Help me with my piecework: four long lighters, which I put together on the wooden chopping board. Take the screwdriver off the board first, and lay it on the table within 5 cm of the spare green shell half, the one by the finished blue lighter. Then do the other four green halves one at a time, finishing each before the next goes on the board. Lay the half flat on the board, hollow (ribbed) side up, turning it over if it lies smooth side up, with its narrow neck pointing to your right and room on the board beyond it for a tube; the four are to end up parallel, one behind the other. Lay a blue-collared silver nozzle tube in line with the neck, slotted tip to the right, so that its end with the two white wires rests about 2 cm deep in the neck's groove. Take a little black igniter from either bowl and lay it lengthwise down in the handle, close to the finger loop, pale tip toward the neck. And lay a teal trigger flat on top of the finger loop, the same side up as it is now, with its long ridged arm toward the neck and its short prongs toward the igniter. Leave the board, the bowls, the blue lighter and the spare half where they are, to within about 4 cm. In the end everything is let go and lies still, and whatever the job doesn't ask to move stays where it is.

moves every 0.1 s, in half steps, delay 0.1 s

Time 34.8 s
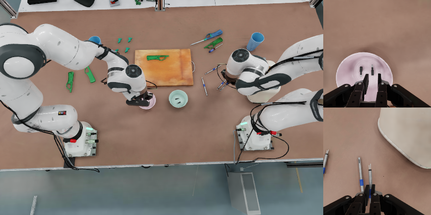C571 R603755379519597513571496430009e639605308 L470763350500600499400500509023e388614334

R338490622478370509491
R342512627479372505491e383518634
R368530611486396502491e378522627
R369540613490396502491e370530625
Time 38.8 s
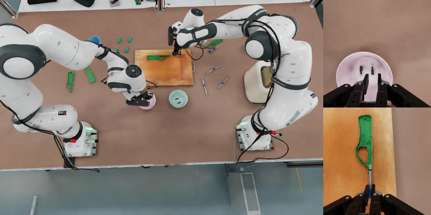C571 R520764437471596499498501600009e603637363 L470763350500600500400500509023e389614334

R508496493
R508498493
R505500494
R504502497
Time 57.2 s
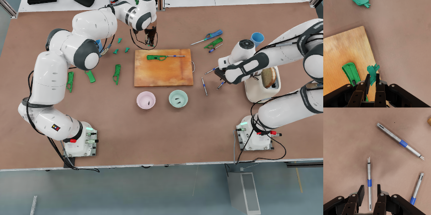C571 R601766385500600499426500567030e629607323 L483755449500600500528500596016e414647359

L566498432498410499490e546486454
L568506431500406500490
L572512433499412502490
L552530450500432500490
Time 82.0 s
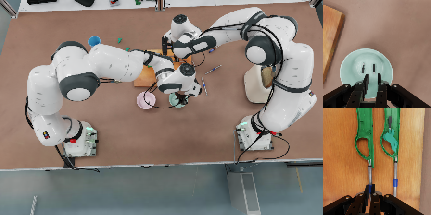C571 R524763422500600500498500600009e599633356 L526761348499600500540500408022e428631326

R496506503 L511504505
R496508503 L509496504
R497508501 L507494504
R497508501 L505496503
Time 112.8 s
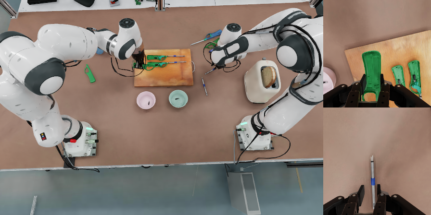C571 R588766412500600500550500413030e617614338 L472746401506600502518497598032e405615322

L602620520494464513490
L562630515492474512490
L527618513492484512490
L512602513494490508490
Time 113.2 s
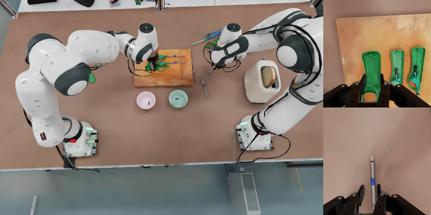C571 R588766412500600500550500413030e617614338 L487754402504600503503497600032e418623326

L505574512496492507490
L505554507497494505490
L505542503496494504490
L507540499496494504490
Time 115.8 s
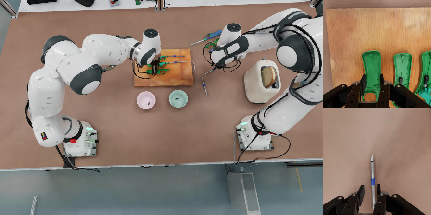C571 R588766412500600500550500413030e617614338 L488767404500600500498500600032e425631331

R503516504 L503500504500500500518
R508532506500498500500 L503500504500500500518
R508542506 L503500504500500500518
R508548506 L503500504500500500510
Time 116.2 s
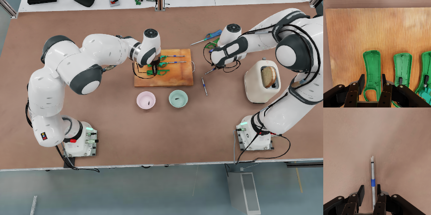C571 R589767412501600501550500413030e616614339 L488767404500600500498500600044e425631331

R502536505 L503480504
R496520504 L503460504
R494508504 L487442513500514500500
R492500503 L465432520498528504500
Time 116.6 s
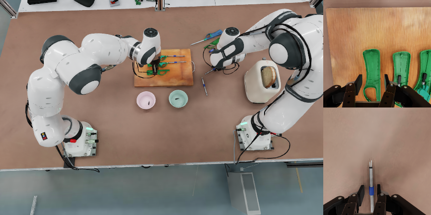C571 R590773413502600500551499414030e614617343 L489765404501600500498500600049e424630330

R493496501 L422438544496558504485
R494496499 L387450564495582506485
R496498500 L356470582491604504486
L381486563493582505500
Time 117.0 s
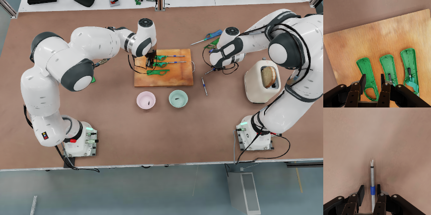C571 R590773413501600500551500414030e614617343 L483757409501600499520501598034e420626331

L379494562491590504500
L419498536494568504500
R499498497499498502470 L408500545492584503500
R499498497500498500470 L429500534493566501500
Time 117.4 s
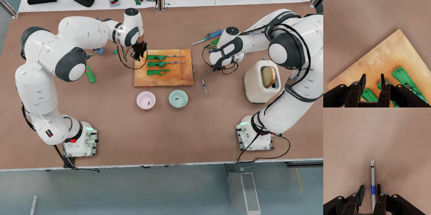C571 R589773413500600500550500414029e613617343 L463755422499600496563504577034e411625338

R501498498500500500471 L404498552490584502500
R501498498500500500487 L424498544492566503500
R501498498500500500491 L404496561491582500500
R501498498500500500491 L428498549493564501500
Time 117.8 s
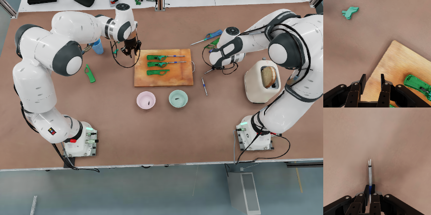C571 R589773413500600500551500414009e613617343 L450755428498600493587505549034e407625342

R501498498500500500491 L408502563491582500500
L432504551493562501500
R501496498 L417512563491576500500
L401522576489586499500
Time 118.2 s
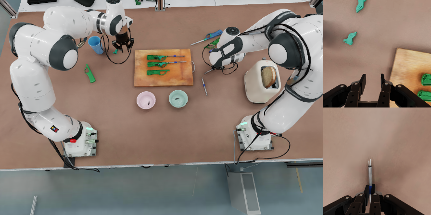C571 R589773413500600500551500414009e613617343 L437753435497600491599504515034e402625346

R501478498 L397536580487592498500
R501460498 L395548584487588498500
R487426498500484500491 L417564572487572500500
R473398495498468499491 L439574559488556501500
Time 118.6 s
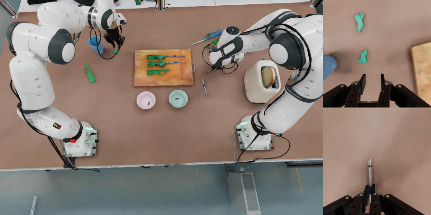C571 R589772413500600500551500414009e614617343 L424754443496599489597502477034e397627351

R440394490500430500491 L470572541492536503500
R411400486500398500491 L490568529494522504500
R390428483501372498491 L499548520496514503500
R379454482502360496491 L502532519498510504500
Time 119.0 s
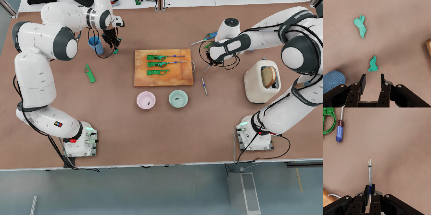C571 R580758413498600499578501437009e619612335 L416763448494599486590499456034e396633358

R376478484502356496491 L499520520501508503500
R377492490503354495491 L495516518501506503500
R378504497503354495491 L495516518
R377514501503354495491 L495516515
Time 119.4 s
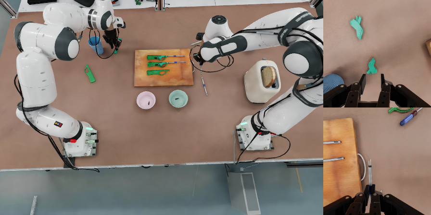C571 R560751408497600500600503506009e617612333 L416764448494599486589499454034e396635359

R375522504503354495491 L496516516
R374526506504354493491 L498514513
R379530509504362493491 L498510508
R385532509503370495491 L500506504
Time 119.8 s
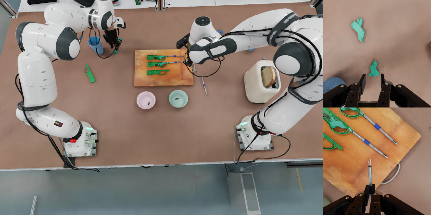C571 R542751406497600500568502573009e610615336 L416766450493599486588500453034e396636360

R401538510501386494491
R413542512501400494491 L501496498
R436552515501426494491 L500494496
R453562517500446496491 L500494496
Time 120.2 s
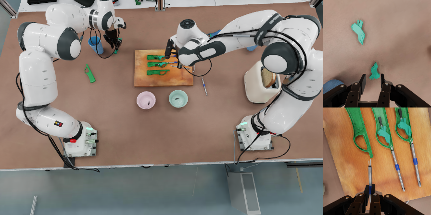C571 R527754404498600499516501599009e604621342 L416767451493599486588500453034e396638361

R474564516500468496491 L498494495
R487560516502482496491 L498496495
R492544516504490497491 L498496495
R493528514504494497491 L498496495
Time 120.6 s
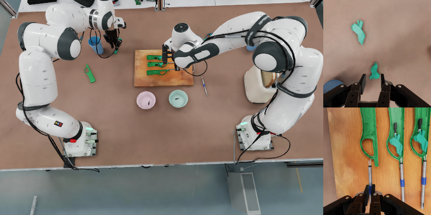C571 R523760404499600498500502600009e600625346 L416767451493599486588500453034e396638361

R494516513 L498496495
R494510513 L498496495
R494510513 L498496495
R495512511 L498496495
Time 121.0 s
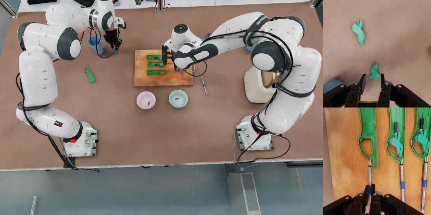C571 R523762405499600499499501600009e599626347 L416767451493599486588500453034e396637361

R496514509 L498496495
R496512504 L498496495
R496510503 L499496493
R497504501 L498498495
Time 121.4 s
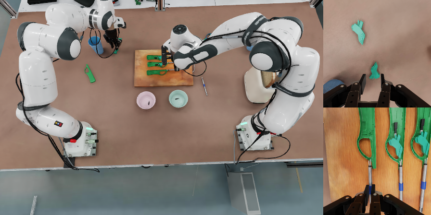C571 R523763406500600500497500600009e598627348 L416766451493599486588500453034e396637361

L498500495
R500496500
R500496500
R501496498
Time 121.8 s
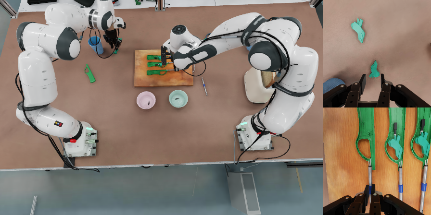C571 R522764406500600499497501600009e598628348 L416766450493599486588500453034e396637361

R503496499
R504496497
R503496499
R504496497
R503496499
R504496497
R504498497
R504498497
R504498497
R504498497
R504498497
R504504504500498500491
R505510512499496502491
R504510511
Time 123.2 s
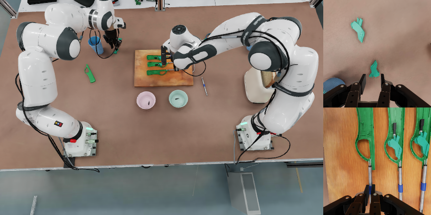C571 R522764406500600500497500600009e598628348 L416766450493599486588500453034e396637361

R503510508
R498510504
R496510503
R496510500
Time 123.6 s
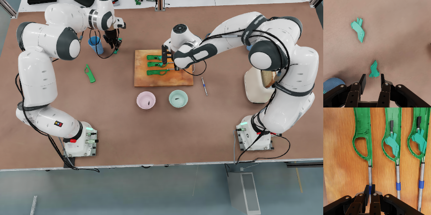C571 R523764408500600500498500600009e598628349 L416766450493599486588500453034e396637361

R497510501
R497510501
R496508503
R496508503
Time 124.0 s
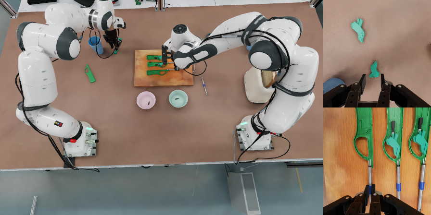C571 R523765408500600500496500600009e598628349 L416766450493599486588500453034e396637361

R495506502
R495504502
R495502502
R495500502
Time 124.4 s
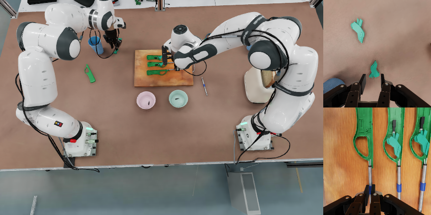C571 R523766408500600499495501600009e598629349 L416766450493599486588500453034e396637361

R495498502
R495498502
R496498500
hold
hold
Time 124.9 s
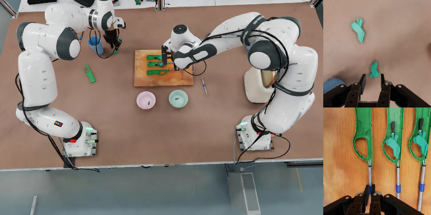C571 R523765408499600500495500600009e598629349 L416766450493599486588500453034e396637361

hold
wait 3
R501500498500502500516
R501498498500500500516
R501498498501500498516
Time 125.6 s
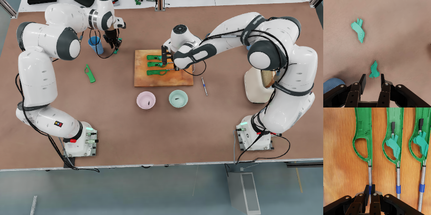C571 R523766408499600500496500600009e598629349 L416766450493599486588500453034e396637361

R501498498501500498507
R501482498
R501464498
R501438485
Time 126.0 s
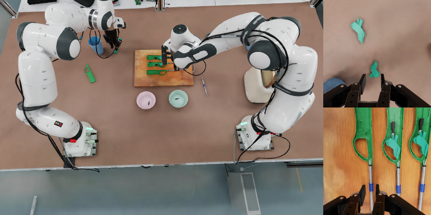C571 R522765408500600499496501600025e598629349 L416766450493599486588500453034e396637361

R505414469500498500500
R509408420500492500500
R515412378503486499500
R525436335503480499500
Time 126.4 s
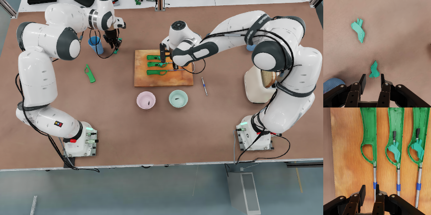C571 R520757404499600498494502600025e600625346 L416766450493599486588500453034e396637361

R533458310503478499500
R538480309503480499500
R538496318506482501500
R537514346506484501500
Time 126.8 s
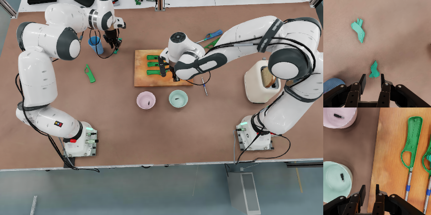C571 R520752378501600497482503598025e604617334 L416766450493599486588500453034e396637361

R533526369506486501500
R530540410505492503500
R525548441505496503500
R521544472507498504500
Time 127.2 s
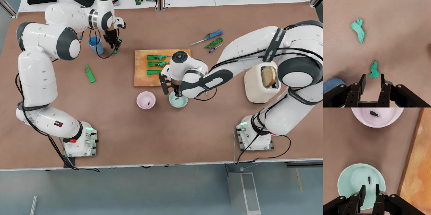C571 R522757357501600497474503596025e606614328 L416766450493599486588500453034e396637361

R515538492505500503500
R510528503506500501500
R507518508506500501500
R504512509508500502500
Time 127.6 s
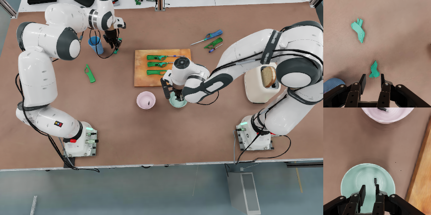C571 R524761354500600496473504596025e605615328 L416766450493599486588500453034e396637361

R504506509508500502500
R504506509508500502500
R507506508507500499500
R506506505506500501500
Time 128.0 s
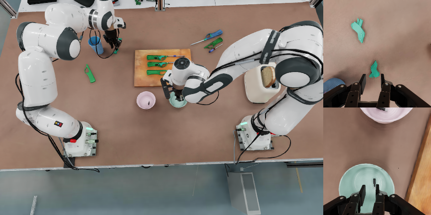C571 R523762355500600497474502596025e604615328 L416766450493599486588500453034e396637361

R506504501
hold
hold
hold
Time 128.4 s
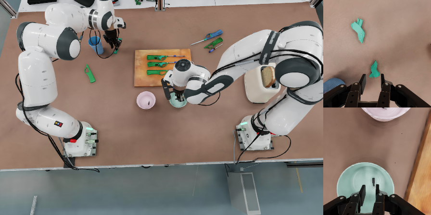C571 R524763355500600499474500596025e604615328 L416766450493599486588500453034e396637361

R501496503
R499496502
R499496502
R500496500
R500496500
R500496500
R500496500
R500496500
R500496500
R500496500
R500496500
R500496500
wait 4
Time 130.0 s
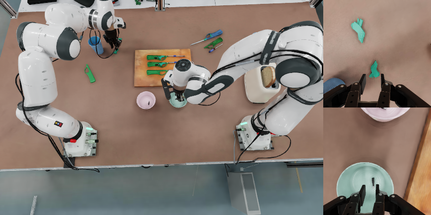C571 R524762355499600500474500596025e604615328 L416766450493599486588500453034e396637361

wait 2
R499520497499498497500
R498540495499496497500
R496552494
R496564494
R492558498
R491546500
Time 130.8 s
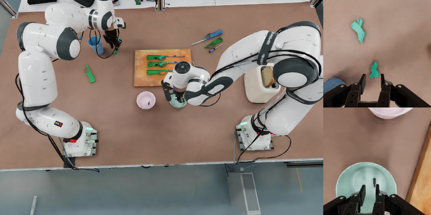C571 R525766354501600501472500596025e603616329 L416766450493599486588500453034e396637361

R489532504
R487522504
R487518504
R487518504
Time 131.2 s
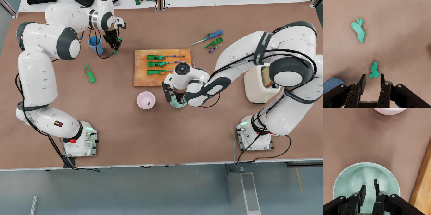C571 R525768354501600500472500596025e601617330 L416766450493599486588500453034e396637361

R489518504
R490518502
R493512501499500502475
R496506500500500500475
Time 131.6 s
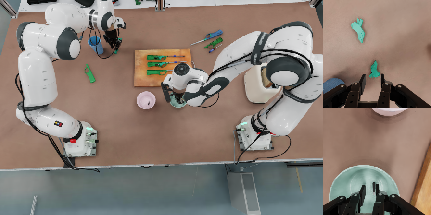C571 R524770354500600500472500596025e600619331 L416766450493599486588500453034e396637361

R499498502500500500476
R502494501500500500492
R504494500500500500495
R505494498500500500495
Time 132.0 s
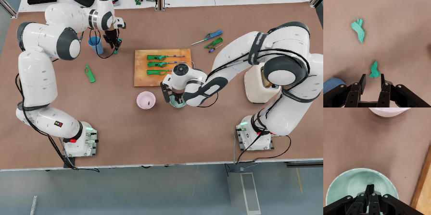C571 R523771355500600500472500596005e599619332 L416766450493599486588500453034e396637361

R505474498500500500495
R505456498
R496418512
R490384524500504500495
R462374562498510499495
R442380594498514499495
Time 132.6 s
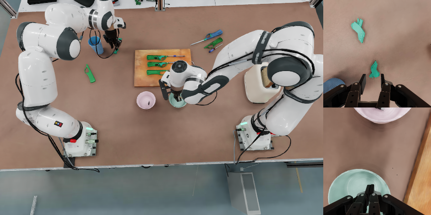C571 R521766357500600501473499596005e600618331 L416766450493599486588500453034e396637361

R419414625496518500495
R402452641493520501495
R393492645491522500495
R382522645488522501495
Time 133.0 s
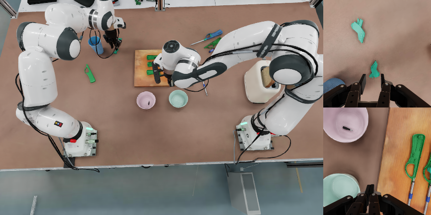C571 R511749374500600504481496598005e602617331 L416766450493599486588500453034e396637361

R385548630489520499495
R391558618491520500495
R417570584491516500495
R438574556493510501495
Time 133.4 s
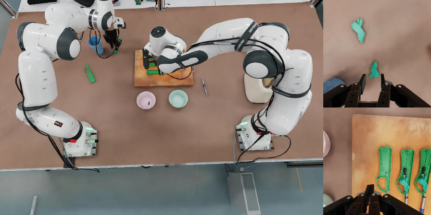C571 R496753397500600503492497600005e590632344 L416766450493599486588500453034e396637361

R462560526493506501495
R477544506
R485518499
R488500496
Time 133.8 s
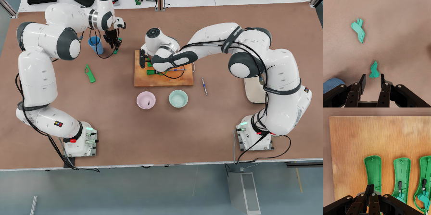C571 R491764402501600500495500600005e583643350 L416766450493599486588500453034e396637361

R490490497
R493488496
R496490496
R496492494
